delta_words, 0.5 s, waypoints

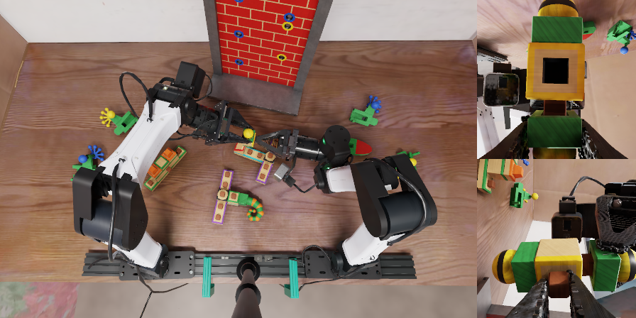R 50 708 306, -98 2 21, -6 -99 -16, 13. L 13 667 305, 86 50 -11, 21 -15 97, 28. Camera 873, -1 94 34, 100 1 0

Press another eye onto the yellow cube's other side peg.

R right 2 down 5 tipnear 1 close 13 L left 5 up 3 away 1 ccw 1 close 10
